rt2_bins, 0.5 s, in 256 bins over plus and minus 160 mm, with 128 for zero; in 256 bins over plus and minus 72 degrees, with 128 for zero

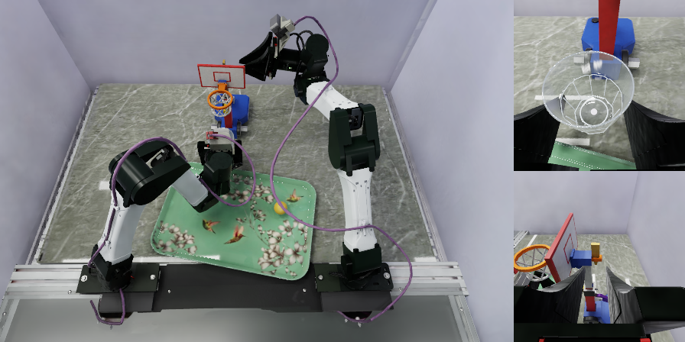R 513 -15 295, 4 99 13, 100 -5 3, 29. L 403 57 61, 99 4 -10, 4 -100 0, 76. Camera -197 -38 878, 53 -2 -85, -1 -100 1

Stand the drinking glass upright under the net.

0 128 128 128 128 128 128 170 129 127 128 128 128 128 81
